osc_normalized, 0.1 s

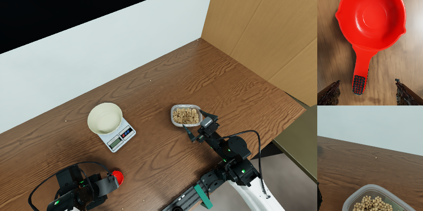R 242 -238 197, 99 9 -7, 10 -97 22, 92. L 246 218 77, 13 -11 -99, -98 15 -14, 44. Camera 138 9 771, 37 -25 -89, -55 -83 1

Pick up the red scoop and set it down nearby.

[0.000, 0.000, 0.000, 0.000, 0.000, 0.000, -1.00, 0.003, -0.004, -0.016, 0.034, 0.023, -0.040, 0.06]
